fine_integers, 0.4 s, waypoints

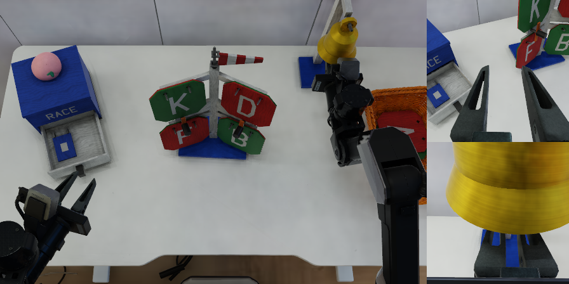R 603 -265 145, 100 2 -7, 2 -100 0, 14. L 262 261 272, 89 -38 -26, -39 -92 0, 34. Camera 39 25 1035, 36 0 -93, -1 -100 0
60271,-26464,14507,-22871,-250,-21369,1352,26220,26052,27249,22712,-4539,17395,3410

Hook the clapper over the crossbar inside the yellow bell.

60175,-26467,13678,-22962,-204,-21235,0,26228,26045,27273,22684,-4557,17407,3554
